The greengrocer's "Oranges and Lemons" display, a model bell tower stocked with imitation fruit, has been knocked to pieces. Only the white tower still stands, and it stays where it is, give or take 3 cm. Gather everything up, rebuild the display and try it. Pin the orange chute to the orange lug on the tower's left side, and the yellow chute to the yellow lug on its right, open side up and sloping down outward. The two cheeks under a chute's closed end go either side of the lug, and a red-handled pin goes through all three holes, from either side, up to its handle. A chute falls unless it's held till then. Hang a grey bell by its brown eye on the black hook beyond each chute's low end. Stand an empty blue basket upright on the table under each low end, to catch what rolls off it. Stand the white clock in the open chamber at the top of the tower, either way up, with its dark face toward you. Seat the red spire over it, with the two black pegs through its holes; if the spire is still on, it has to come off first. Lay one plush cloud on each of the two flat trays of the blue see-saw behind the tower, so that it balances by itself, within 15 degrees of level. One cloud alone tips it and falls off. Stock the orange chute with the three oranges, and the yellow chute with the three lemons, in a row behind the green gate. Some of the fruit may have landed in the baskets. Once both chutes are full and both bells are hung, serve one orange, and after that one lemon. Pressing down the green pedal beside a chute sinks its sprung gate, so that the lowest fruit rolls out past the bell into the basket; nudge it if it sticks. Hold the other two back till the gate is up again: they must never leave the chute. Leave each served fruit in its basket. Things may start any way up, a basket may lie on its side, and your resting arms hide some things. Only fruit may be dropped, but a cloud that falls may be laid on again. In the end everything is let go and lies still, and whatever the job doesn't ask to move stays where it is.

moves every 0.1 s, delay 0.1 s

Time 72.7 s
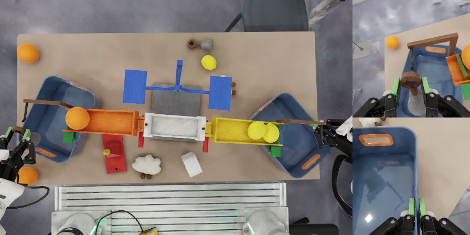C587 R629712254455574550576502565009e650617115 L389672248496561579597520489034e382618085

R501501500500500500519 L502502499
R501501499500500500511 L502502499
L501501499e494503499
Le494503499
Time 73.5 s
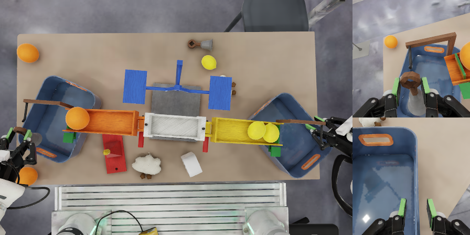C587 R629712254455574550576502565033e649617114 L390672248497561579597520488034e380618086

R506491494 L500500505
R511482489 L501501510
R517471485500498493540 L502502514
R518468486499496486540 L502504514
R517465496498493478540 L500504512
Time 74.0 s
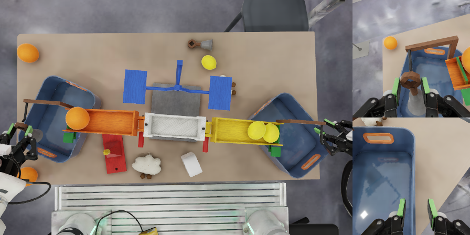C587 R635704250459576550574496567040e645617108 L391673251497561579597519488034e381615090

R518463505498491474535 L500505511
R515456519497487475527 L501505512
R511452525495484477519 L502505513
R494459536494479481510 L501504513
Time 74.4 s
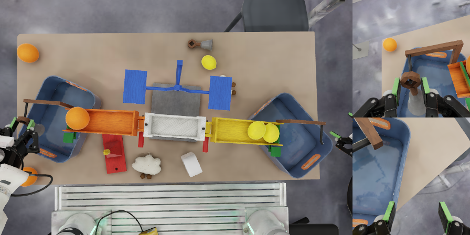C587 R641688253480588543556474579073e634610110 L391675256497561579597519488034e384610097

R479469542493477484500 L501504513502500500490
R461487546492477490500 L500503509505500500490
R456494546492477493500 L500505506507500499490e540487525
R452503543492477498500 L500504501505500499520
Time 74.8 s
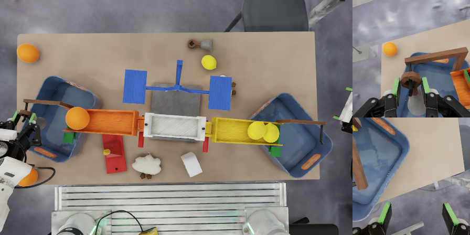C587 R629678270487595529520474594079e627603131 L391676260497558581597520489034e390605105

R451508541492479501500e436492569 L500502500502500500520
R456511535492481503500e409500567 L501499500500500501520
R471507524496488502500 L500499500500500500513
R466509525495487504500 L500500499500500500505
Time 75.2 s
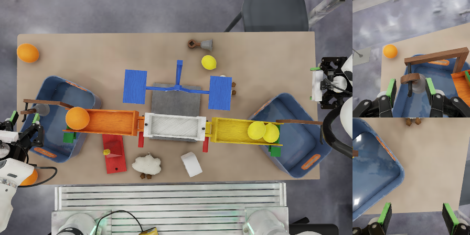C587 R609682285481597514492484598079e604602158 L391677261497556583597520490052e397604108

R457511525494483510500e455528552
R444520534492479511500e458540568
R439529537493480512500
R444517531494482516500
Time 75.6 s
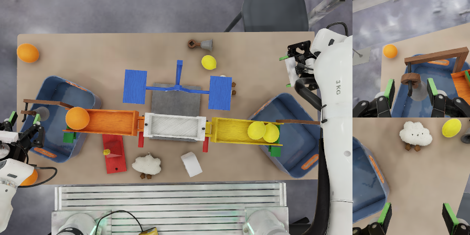C587 R589691296468595499468490594079e584614180 L391677261497555583597520490054e397604108

R449512526494482520500
R447524527495482520500
R444531529496485518500
R445527528497488517500
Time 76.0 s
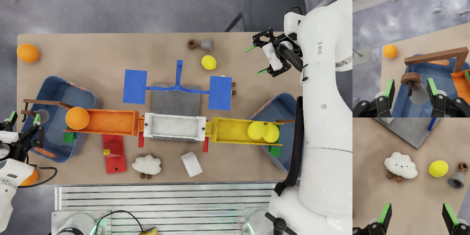C587 R567701306445581481448485584079e586633201 L391677261497556583597520490054e397604108

R453522524498494509500
R461525520499499503500 Le496499504
R471516511 Le496499504
R481510504 L498499502
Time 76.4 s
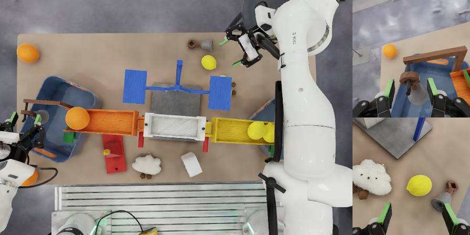C587 R548713315437574475444480580079e591654213 L391677260498555583597520490054e396604108

R497503501 L499501502
hold
R499498500 L498498500
R499498500 L498497500
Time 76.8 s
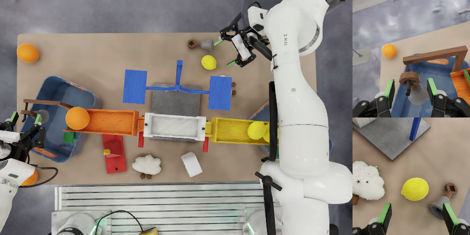C587 R546715315437574475444480581079e590656213 L391677260498556583597520489054e396603109

R499498500
hold
hold
hold
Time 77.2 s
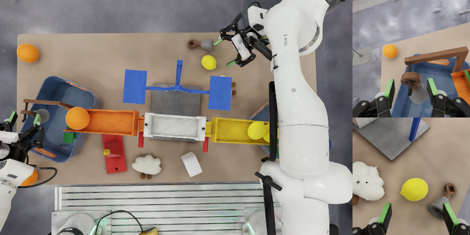C587 R546714316437574475444480581079e590656213 L391677260498556583597520490054e396603109

hold
hold
hold
hold
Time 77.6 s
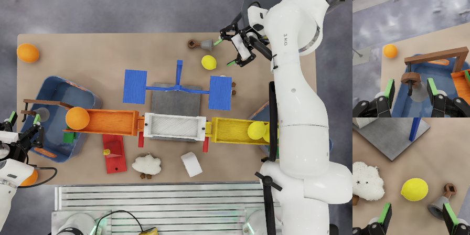C587 R546714315437574475444480581079e590656213 L391677260497556583597520490054e396603109

hold
hold
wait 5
R496506498500500500495 L500494491
R491512496500500500495 L501488482
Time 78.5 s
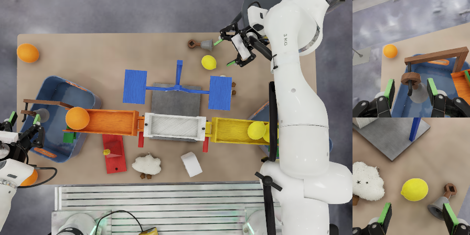C587 R545714315437574475444480581079e589656213 L391677260497556583597520490054e393605106

R486518494 L498485467494500497529
R485519493 L494488459488500494529
R486519493 L486502451478502490527e417577447
R486520493 L478511448475503488518
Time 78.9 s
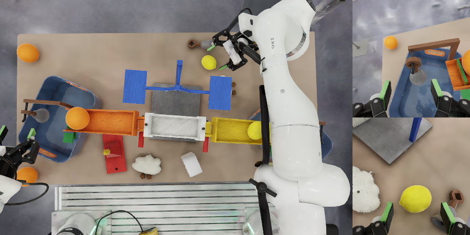C587 R540721313438574474444481581074e584654212 L389672247500565576599513489069e371622087

R489516495 L466521451476501490510
R491512496 L466526454478500492500
R497504499501500500460 L466532455479500493500
R500501500500500500460 L466533456480500493500
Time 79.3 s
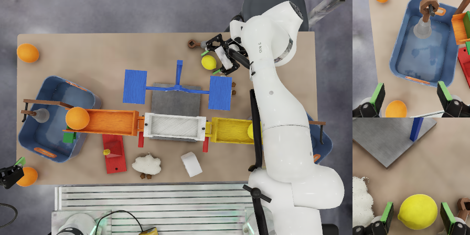C587 R535727310438574474444481581073e580653210 L376682227511586550599494488083e359640076

R500499501500500500460 L468537459480500492500
R501500500500500500460 L470539461479499493500
R501501501500500500460 L476539470477499494500
R501501501500500500460 L483536478476499494500
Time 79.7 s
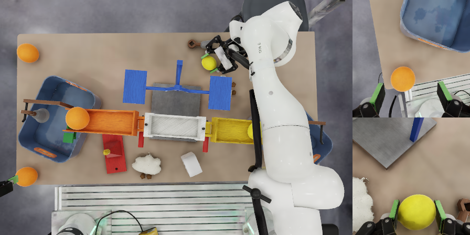C587 R535727310438574474444481581055e580653210 L363698209521595522598480494083e360640076

R501501501500500500460 L493525490483500496500
R500501500500500500460 L496515497489500497500e498475526
L499504498496499498500e503489509
L498501498
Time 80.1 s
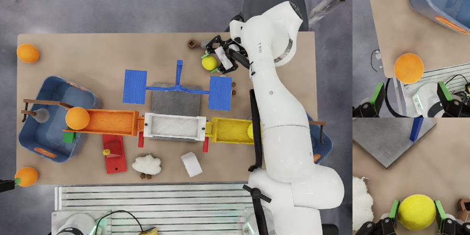C587 R535727310438574474444481580055e580653210 L360708204525597500597475500083e358629086

L500498502
L502499501
L502499501
hold
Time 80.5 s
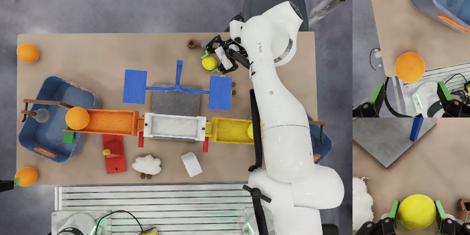C587 R535727310438574474444481581055e580653210 L360708204526597499597474500083e359628087

hold
hold
hold
hold
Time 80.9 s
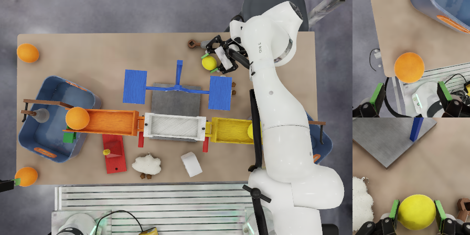C587 R535727310438574474444481581055e580653210 L360708204526597500597474500083e359628086

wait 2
R504490502 L501508500
R509480503 L503516500
R517459500498507498490 L505525500
R522444495495515496490 L505528500
R520438479495519495490 L505528500
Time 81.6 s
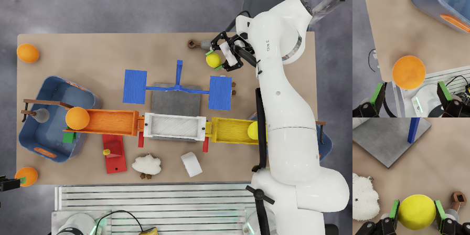C587 R540718311438575477450484585055e581647207 L362715204526596500596474500083e359627087

R516444468494519494490 L505528501
R513452457494519495490 L504522501
R514453455495518496490e510438439 L503518501
R513455451496517496490e523442433 L501509501500500501460
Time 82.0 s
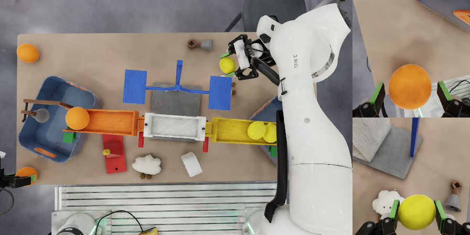C587 R547695299439578488474495596055e580623189 L364725203526596500596474500083e358626089

R512457449496517496490 L500504501500500501460
R510460447496517497490 L499500501500500501460
R510463445496517498490 L499500501500500500460
R509465443496518499490 L500501500500500500460
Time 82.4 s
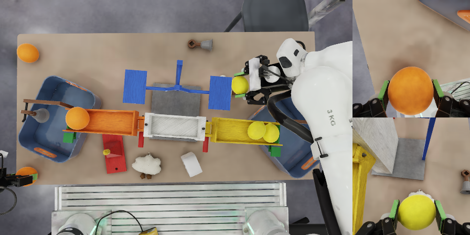C587 R552678279441581498499502600055e595604161 L364726204526597500597474500067e358625090

R509466442496520498490 L500501500500500500460
R506475443495523498490 L500501500500501500460
R504481445495525498490
R501501460495525499490
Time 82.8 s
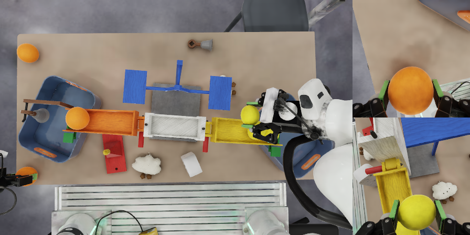C587 R554666255443582509530510595055e621601135 L364726204526597500597474500066e358626090

R497513474496525500490
R494524492498515500490
R492525500500505500490
R495518504
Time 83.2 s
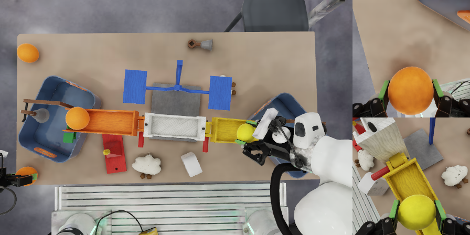C587 R553673246447583519554515583055e626604121 L364726204526597500597474499066e358626090

R496514504
R498504502501501500514 Le497505497
R499498501501501500514 Le497505497
R500495501501500500514
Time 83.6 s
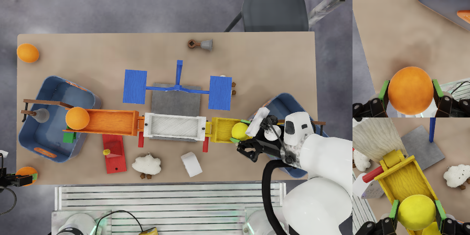C587 R551679247447583520554515583058e624603123 L364726204526597500597474499066e358626090

R501495501500500500508
R502495501
R501496501
R501498500
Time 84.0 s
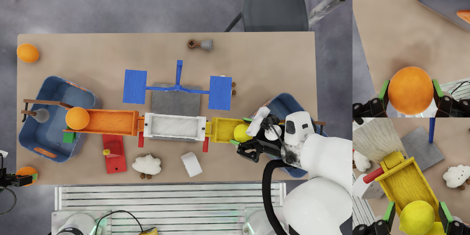C587 R551679247447583520554515583069e624603123 L364726204526597500597474499066e357627090

hold
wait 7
R505491498 L502488500
R511483496 L503475501
R520468495502497501500 L516454508500499500490
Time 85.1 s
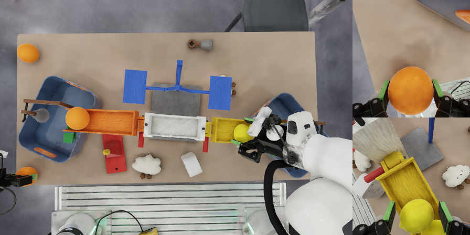C587 R552676246447583520554515583069e625603122 L365724204526597500597474499066e357627090

R525461496503494502500 L528444514
R519474522504489503491 L541443520497490501490
R512493548505486503491 L544448524494481502490
R498517567504487503494 L545453525492477502490e520466529
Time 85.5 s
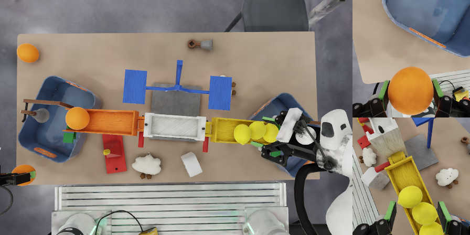C587 R561664250443580519544511589063e627604121 L376704211525597501596475510066e358625091

R493523565504490503500 L546455526492475502490e526463532
R493524558504492503500 L547456528492474503490
R494527557503493503500 L548457528493473503490
R490530557503493503500 L550460529493473503490
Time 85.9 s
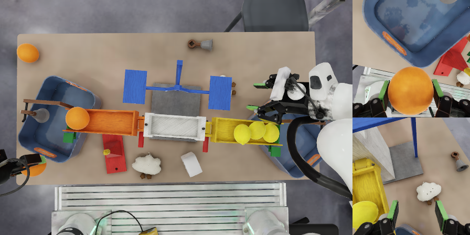C587 R560673275438577514532508595060e610601148 L395686222521598499586482548066e366613104

R489532558504493502500 L551462530493473503490
R490533555504494502500 L551465530493472503490
R491533554503494503500 L550467531493472503490
R489534553503494503500 L547473529494472503490
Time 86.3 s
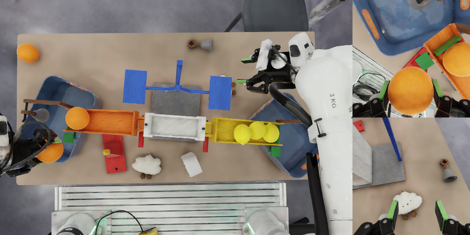C587 R555688297435575512523504597060e585610173 L415672235517599498559492581066e378603119

R487536552504494502500 L546477528494472503490
R484537550503496502500 L544484527493473503490
R483538548502497502500 L542488526492473504490
R484536540 L540507526495482503490
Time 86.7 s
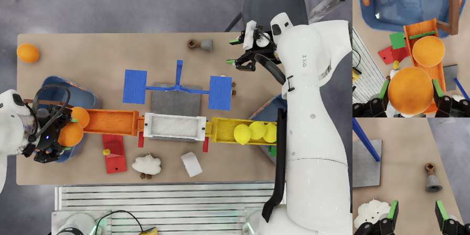C587 R550704317432572510516501599060e578627193 L432665247513599495520502598066e390600134

R483532532 L540523525497492501490
R486519519 L525534513499497499490
R490512513 L512533504
R496505506 L504522497
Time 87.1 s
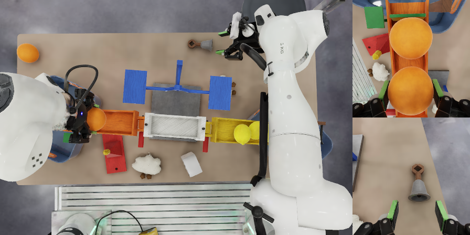C587 R544716327431572509515501599060e578642204 L444675255511599492507507599066e399600147

R498501503 L504517497
L505507499500501498514
L505502499500501498514
L504498500500501499514
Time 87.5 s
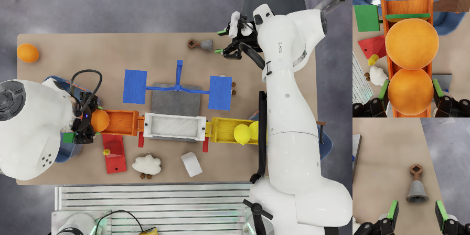C587 R544716328431572509515501599060e578643205 L444681255512599493508506600069e399600146

L503498499500500499508
L503499499
L503499499
L503499499
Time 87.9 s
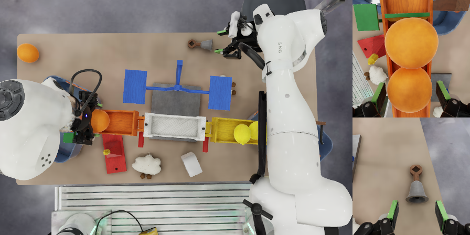C587 R543716328431572510515501599060e578643205 L444681255512599493508506600080e399600146

L502499499
hold
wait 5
R496506501500500500508 L499490500
R492513502500500500508 L497480501
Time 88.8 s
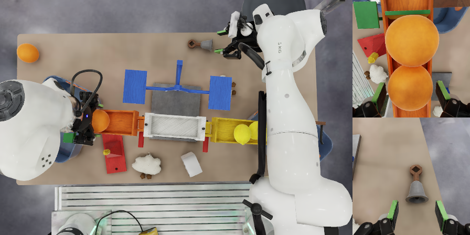C587 R543717328431572510515501599061e577643205 L445680255513599493508506599080e398600146

R487520503500500500505 L492463505
R485521504 L487456508
R488516503 L472465521500503501500
R491512503 L459480533500506501500
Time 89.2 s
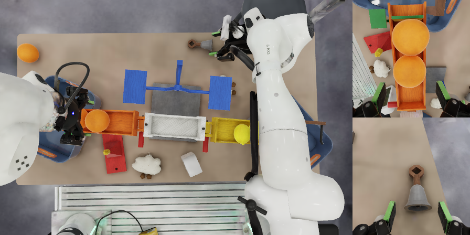C587 R538725329431572510515501599068e576647206 L441666257513599493509505599080e398600147

R496504502501499500460 L451499543501512501500
R498500501501499500460 L454504542502518501500
R500498500500500501460 L456510540503519501500
R501499500499500501460 L455513540502518501500
